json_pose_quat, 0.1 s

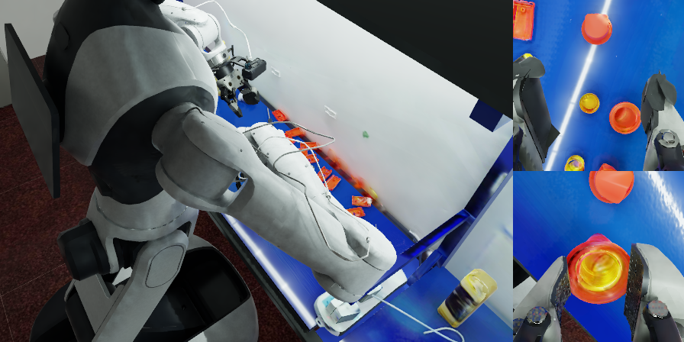R 220 -83 103, 20 27 -94, 81 -59 0, 36. L 324 137 171, 21 -60 -77, -94 -34 1, 57. Camera -170 -635 941, 37 54 -75, 82 -57 0
{"right": {"position": [0.220, -0.083, 0.103], "rotation": [0.077, -0.879, -0.446, -0.150], "gripper": 0.036}, "left": {"position": [0.324, 0.137, 0.171], "rotation": [0.197, 0.771, -0.538, 0.277], "gripper": 0.057}}

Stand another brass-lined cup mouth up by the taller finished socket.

{"right": {"position": [0.235, -0.112, 0.109], "rotation": [0.076, -0.886, -0.430, -0.156], "gripper": 0.022}, "left": {"position": [0.324, 0.137, 0.170]}}
